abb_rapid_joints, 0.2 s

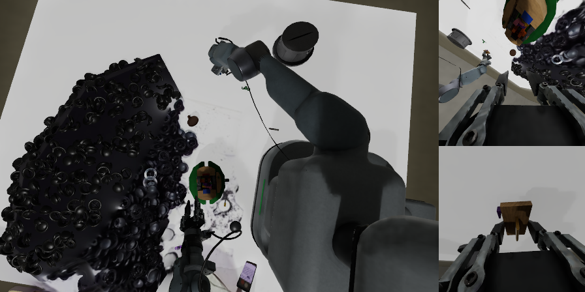R joints -13 49 -122 25 60 -13 -35, 251 -733 20, -26 -43 -87, 86 -52 0, 47. L joints -4 -18 68 -127 88 -26 3, 328 38 366, 20 -71 -68, 68 60 -42, 38. Camera 246 -89 1187, 2 -12 -99, -99 -16 0
T_ROB_R: MoveAbsJ [-13.0,48.8,-122.0,24.7,60.2,-12.7,-35.0], vmax, fine, tool0;
T_ROB_R: g_MoveTo 46.9;
T_ROB_L: MoveAbsJ [-4.0,-18.0,68.3,-126.5,88.2,-25.9,2.5], vmax, fine, tool0;
T_ROB_L: g_MoveTo 38.4;

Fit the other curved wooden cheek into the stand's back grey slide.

T_ROB_R: MoveAbsJ [-8.2,46.4,-123.1,31.6,58.5,-14.6,-33.1], vmax, fine, tool0;
T_ROB_R: g_MoveTo 2.6;
T_ROB_L: MoveAbsJ [-3.9,-18.1,68.3,-126.5,88.2,-25.9,2.6], vmax, fine, tool0;
T_ROB_L: g_MoveTo 37.5;
